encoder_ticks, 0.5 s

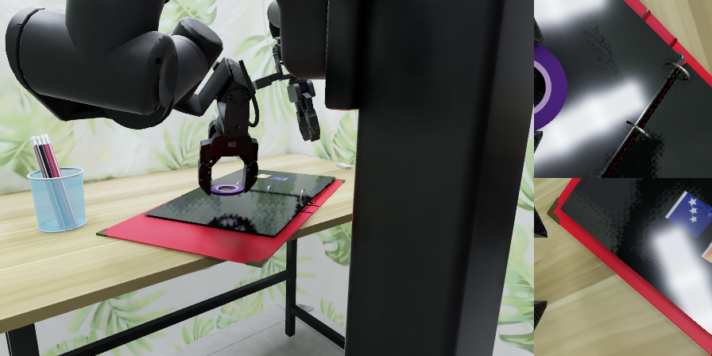R joints -104 -47 121 -114 -75 77 17, 334 -288 110, -18 -17 -97, 92 -38 -11, 50. L joints 23 33 -29 -145 63 66 59, 197 74 49, 44 -19 -88, -39 -92 0, 70. Camera -480 479 269, 78 -58 -24, -60 -80 0
870,1508,3429,755,1199,2925,2243,50,2312,2428,1719,397,2763,2800,2716,70

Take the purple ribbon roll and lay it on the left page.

806,1497,3578,743,1337,2872,2314,50,2309,2446,1690,432,2708,2757,2668,59
